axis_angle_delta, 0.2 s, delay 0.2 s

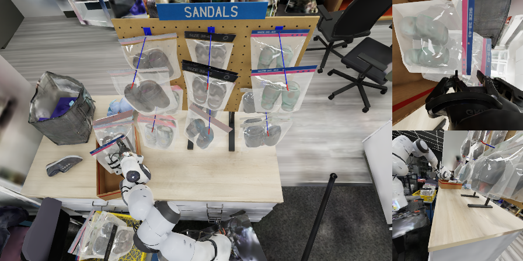R 799 282 195, 89 15 -44, 43 9 90, 59. Camera 10 -1 1447, 48 -12 -87, -35 -94 -6

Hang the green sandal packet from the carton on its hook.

position: 0.5 -0.1 0.0; rotation: -0.78 -0.63 -0.06 1.8; gripper: 6.0
